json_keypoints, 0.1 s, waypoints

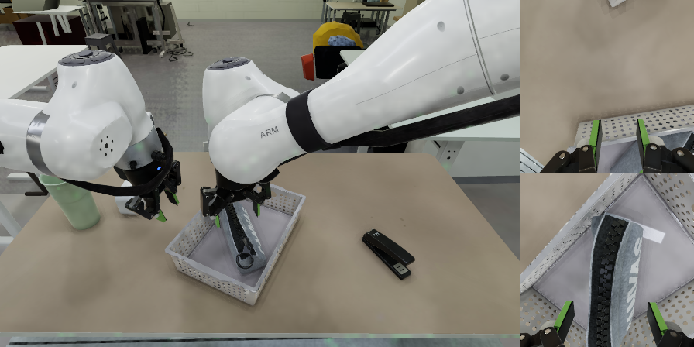R 381 58 85, -1 -1 -100, 35 -94 0, 83. L 390 212 111, 16 -8 -98, 87 -45 18, 40. Camera -67 19 571, 78 -2 -62, -2 -100 1
{"right": {"points": [382.4, 58.5, 205.3, 363.3, 105.8, 85.2, 399.4, 9.8, 85.4]}, "left": {"points": [371.3, 221.6, 229.0, 416.5, 199.0, 116.1, 364.5, 226.0, 105.6]}}

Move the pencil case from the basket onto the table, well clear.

{"right": {"points": [382.7, 58.3, 180.1, 371.2, 87.5, 60.1, 393.3, 28.8, 60.1]}, "left": {"points": [372.2, 222.4, 228.7, 417.6, 199.3, 116.0, 365.1, 226.6, 105.3]}}
